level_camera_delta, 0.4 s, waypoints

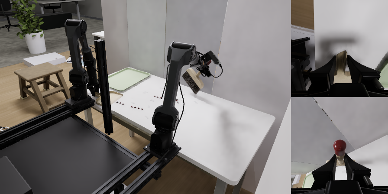R 347 465 1193, 46 47 75, 50 57 -66, 20. L -337 673 1253, 3 100 -2, 46 0 89, 31. Camera 688, 0 49 87, 100 0 0

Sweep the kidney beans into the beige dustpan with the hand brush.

R383488507471517449480 L500500500500501500499
